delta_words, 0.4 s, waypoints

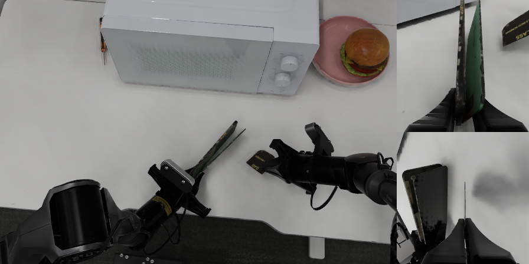R 159 870 232, -63 74 24, 58 66 -47, 1. L -6 913 224, 52 54 66, 78 1 -63, 16. Camera 942, 0 94 34, 100 0 0

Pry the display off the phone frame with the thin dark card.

R left 2 down 11 away 5 ccw 1 tipleft 1 close 1 L down 1 close 1
